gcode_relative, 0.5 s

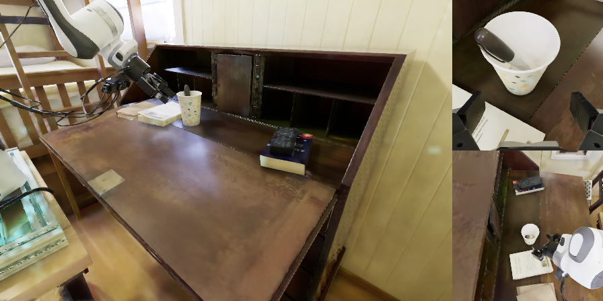R 504 -9 84, 46 -57 -68, -75 -66 5, 84. Camera 72 -672 284, 65 60 -47, 68 -73 0

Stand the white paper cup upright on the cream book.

G91 G1 X1.6 Y3.1 Z-15.6 A-1.1 B-3.1 C-2.8 S84.4
